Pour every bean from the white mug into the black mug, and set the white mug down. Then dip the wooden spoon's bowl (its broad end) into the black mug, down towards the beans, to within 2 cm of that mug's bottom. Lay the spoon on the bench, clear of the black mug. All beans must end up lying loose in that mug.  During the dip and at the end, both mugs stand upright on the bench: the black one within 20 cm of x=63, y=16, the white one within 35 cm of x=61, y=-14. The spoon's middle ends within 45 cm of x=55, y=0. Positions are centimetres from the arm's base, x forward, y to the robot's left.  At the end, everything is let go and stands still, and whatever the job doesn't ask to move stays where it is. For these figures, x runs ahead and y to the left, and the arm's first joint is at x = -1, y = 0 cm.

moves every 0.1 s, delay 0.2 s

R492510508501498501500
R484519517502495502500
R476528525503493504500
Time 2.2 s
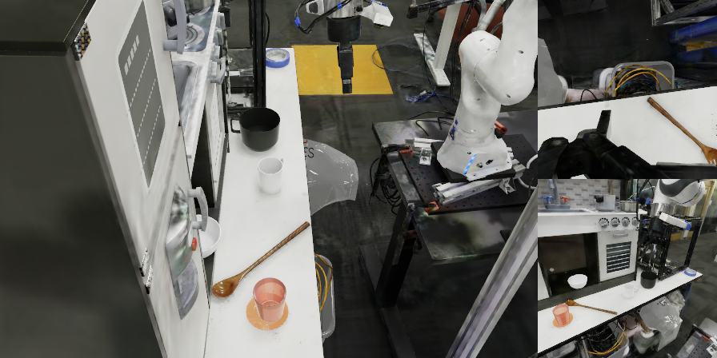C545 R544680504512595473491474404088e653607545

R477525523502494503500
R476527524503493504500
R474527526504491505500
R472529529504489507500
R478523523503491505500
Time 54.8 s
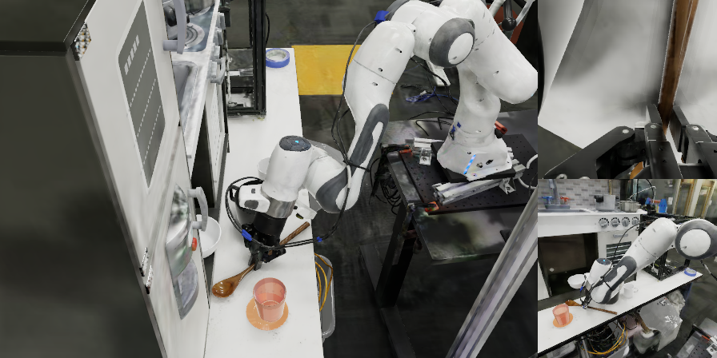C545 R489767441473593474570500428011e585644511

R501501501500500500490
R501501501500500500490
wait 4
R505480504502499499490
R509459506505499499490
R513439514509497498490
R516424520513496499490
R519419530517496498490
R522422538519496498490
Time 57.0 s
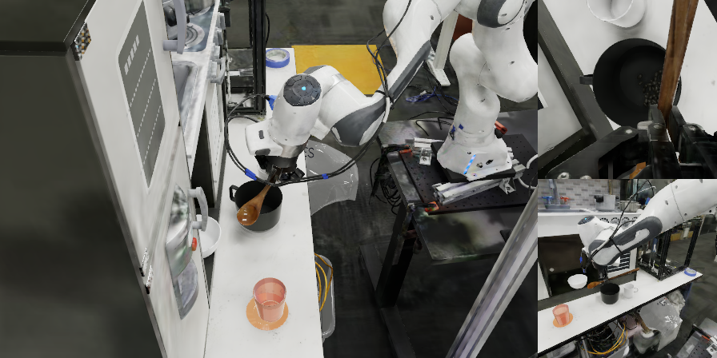C545 R501721476486593534582530452011e606622516

R507480527516494498490
R507483523515494498490
R507485522514494498490
R507486521514494498490
R505488516510495499490
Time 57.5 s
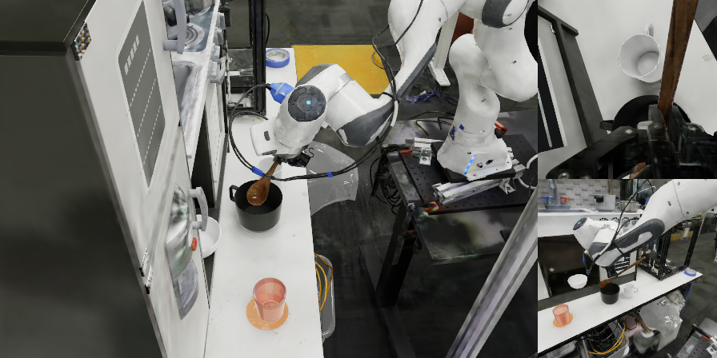C545 R504717488487583554586536464011e608622515

R505491514509495499490
R505493513509496499490
R506494512509496499490
R505495511508496499490
R505496510507496498490
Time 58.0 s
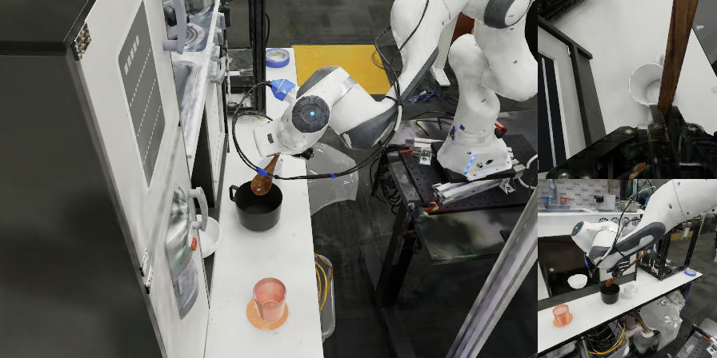C545 R506714493487577563588538471011e608622514

R504496510507496498490
R504496510507496499490
R502497507505496499490
R502497504504497500490
R501497502503497500490
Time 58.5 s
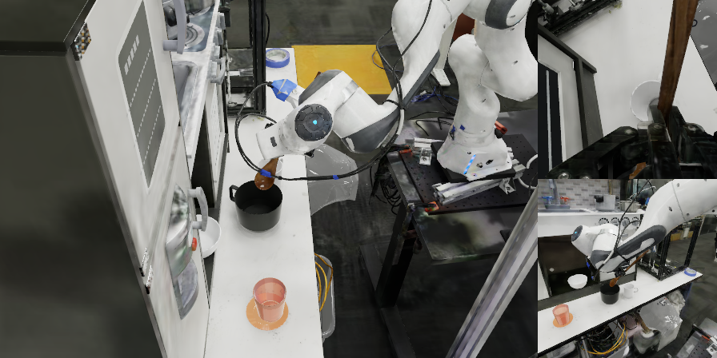C545 R507714497487572568589539476011e609622514

R501497501502497500490
R501497500
R501497500
R501497500
R501497501
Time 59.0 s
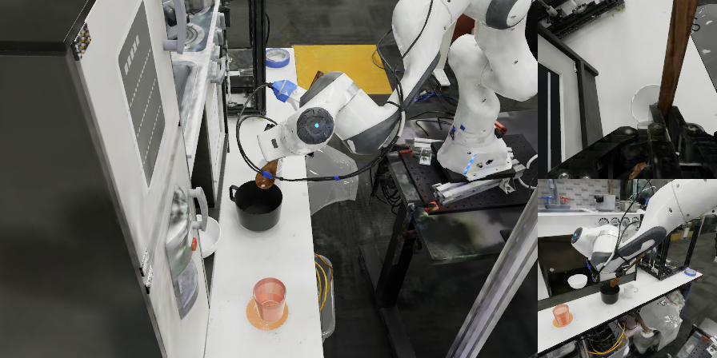C545 R507714497486571569589539478011e609622514

R501498501
R501498501
R501498501
R502498500
R502498500
hold
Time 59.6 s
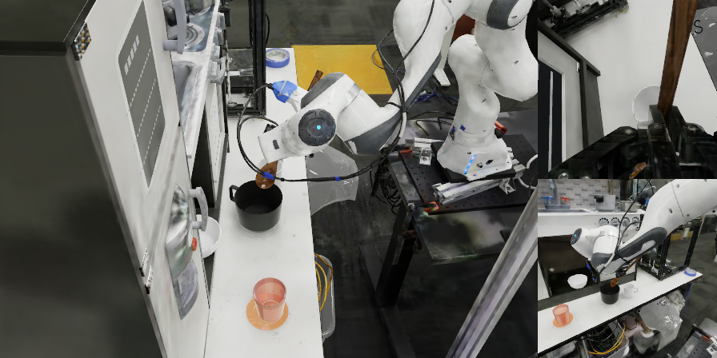C545 R507714497485570570590539480011e609621514

hold
hold
hold
R499502499
R499502499
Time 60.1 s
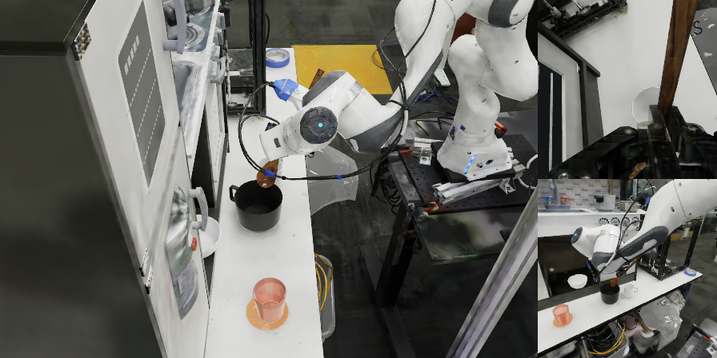C545 R508713497485570569590539480011e609621514

R496515497
R493529494
R490541491
R487549490
R488540492
R486537491500503502490
R484532491499503502490
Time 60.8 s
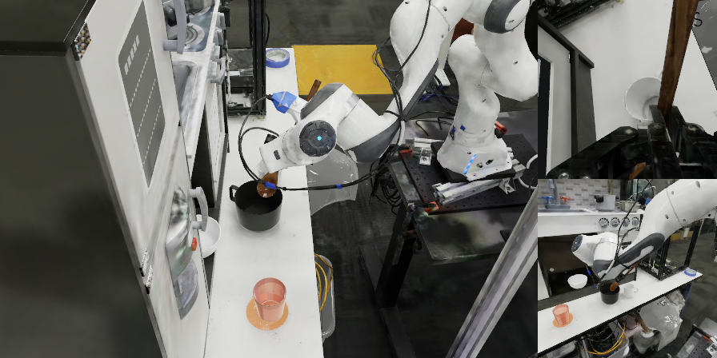C545 R507724496485571569591537482011e607624511

R482529490499503503490
R483522491499503503490
R484521492499503503490
R484519492499503503490
R484519492499503502490
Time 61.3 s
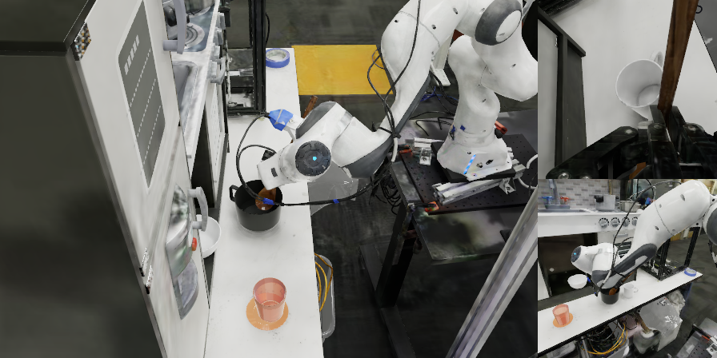C545 R506732494485570569591537482011e603628508

R485518493499503502490
R485518493499503502490
R486518493499503502490
R487517493499503503490
R487517493499503503490
